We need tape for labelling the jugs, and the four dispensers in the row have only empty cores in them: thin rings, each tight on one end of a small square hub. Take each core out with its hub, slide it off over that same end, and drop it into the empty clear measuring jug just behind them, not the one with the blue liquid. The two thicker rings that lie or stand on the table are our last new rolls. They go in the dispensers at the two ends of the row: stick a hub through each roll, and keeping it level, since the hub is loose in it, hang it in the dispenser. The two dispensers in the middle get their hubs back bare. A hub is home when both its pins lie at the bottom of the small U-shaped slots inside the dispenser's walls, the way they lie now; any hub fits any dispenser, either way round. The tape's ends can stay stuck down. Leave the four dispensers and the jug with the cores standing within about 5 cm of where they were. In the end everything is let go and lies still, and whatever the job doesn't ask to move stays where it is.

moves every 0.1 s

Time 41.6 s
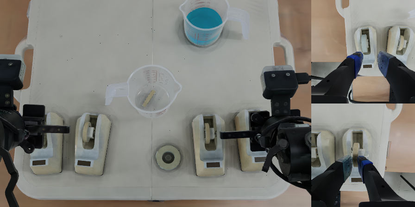C573 R538658289501591541600498503007e569601225 L442646289494592538600507497021e423604221

R485471505507491489494e494503506 L520486510496510497500
R481483504508490488494 L520488511496509497500
R480493501506490486494 L521489510496509497500e499489524
R481495503507490486494 L521489510496510497500e497486524
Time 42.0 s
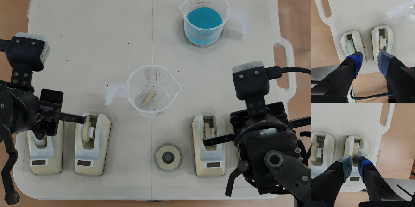C573 R533650291514585551595474516007e566603229 L453640293506595531598500480021e424601230

R480495503507489486494e482511504 L515489510497509499505
R481495502506489485494e480513501 L515489511497508499505
R479497501505490487494 L520489509496509498500
R481500500505490486494 L522488510496510497500e504486524
